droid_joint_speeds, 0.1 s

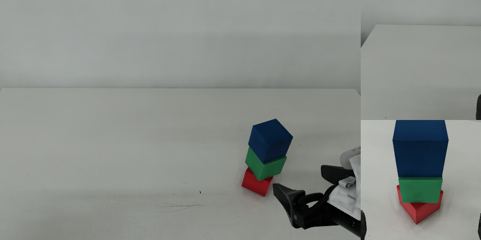R joints 21 72 -15 -4 -24 3, 293 -179 122, 81 32 -50, 36 -93 0, 88. L joints 3 0 1 -2 18 0, 178 310 154, 96 8 -26, 8 -100 -1, 89. Camera 14 30 525, 72 -2 -69, -1 -100 2

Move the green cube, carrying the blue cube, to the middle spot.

[0.00, 0.08, -0.03, 0.02, -0.07, -0.02, 0.00, 0.00, 0.00, 0.00, 0.00, 0.00, 0.00, 0.00]
